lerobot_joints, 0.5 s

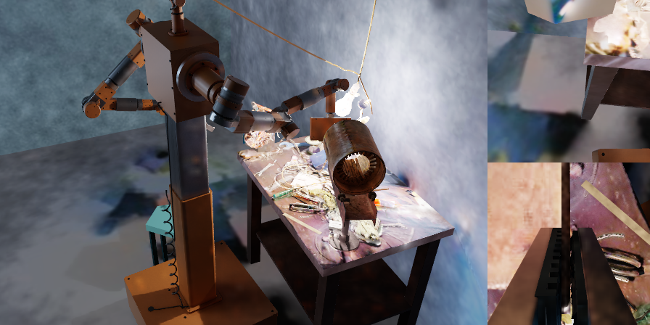R joints 152 -111 -72 -35 -49 111 120, 520 -232 279, -23 -41 -88, -88 48 0, 3. L joints -38 -91 102 -129 23 30 -17, 265 390 191, 76 0 -65, 0 -100 0, 88. Torso joints 370. Base. Camera -621 -1558 1426, 40 72 -56, 87 -49 0
{"right_j1.pos": 151.8, "right_j2.pos": -110.6, "right_j3.pos": -72.1, "right_j4.pos": -35.2, "right_j5.pos": -49.3, "right_j6.pos": 110.9, "right_j7.pos": 120.3, "right_grip.pos": 4, "left_j1.pos": -38.3, "left_j2.pos": -90.8, "left_j3.pos": 101.6, "left_j4.pos": -129.3, "left_j5.pos": 23.0, "left_j6.pos": 29.9, "left_j7.pos": -16.9, "left_grip.pos": 100, "t1.pos": 370.1, "forward.pos": 0.0, "left.pos": 0.0, "turn_left.pos": 0.0}

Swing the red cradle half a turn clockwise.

{"right_j1.pos": 153.3, "right_j2.pos": -110.1, "right_j3.pos": -71.2, "right_j4.pos": -32.5, "right_j5.pos": -49.0, "right_j6.pos": 110.3, "right_j7.pos": 122.1, "right_grip.pos": 2, "left_j1.pos": -38.3, "left_j2.pos": -90.8, "left_j3.pos": 101.6, "left_j4.pos": -129.3, "left_j5.pos": 23.0, "left_j6.pos": 29.9, "left_j7.pos": -16.9, "left_grip.pos": 100, "t1.pos": 370.1, "forward.pos": 0.0, "left.pos": 0.0, "turn_left.pos": 0.0}
